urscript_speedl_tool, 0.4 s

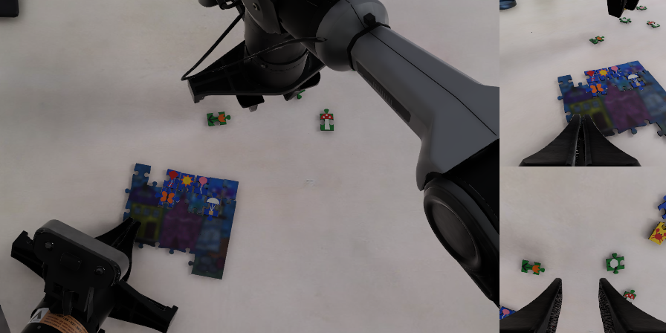R 63 788 338, 1 100 1, 94 -1 34, 31. L -74 820 195, 37 50 78, 90 1 -44, 1. Camera 831, 5 95 31, 100 -6 0

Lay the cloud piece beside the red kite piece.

speedl(in_tool([0.083, 0.098, 0.007, -0.01, 0.03, -0.47]), a=5) # right
rq_move(173) # right
speedl(in_tool([0.000, 0.000, 0.000, 0.00, 0.00, 0.00]), a=5) # left
rq_move(252) # left
